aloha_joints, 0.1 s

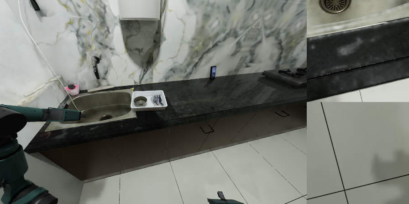R joints 119 -89 74 75 -8 -52 -159, 497 -405 -310, 33 0 -94, -2 -100 0, 86. L joints -156 -93 112 -130 7 121 -17, 733 388 202, 67 0 -74, 0 -100 0, 86. Base. Head 0 39. Camera 387 -1 564, 79 -1 -62, 0 -100 1
[-2.722, -1.615, 1.950, -2.265, 0.123, 2.105, -0.305, 1.00, 2.075, -1.558, 1.287, 1.317, -0.141, -0.902, -2.767, 1.00, 0.000, 0.000, 0.000, 0.000, 0.674]

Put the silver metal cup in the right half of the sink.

[-2.722, -1.615, 1.950, -2.265, 0.123, 2.105, -0.305, 1.00, 2.075, -1.558, 1.287, 1.317, -0.141, -0.902, -2.767, 1.00, 0.009, 0.000, -0.019, 0.000, 0.673]
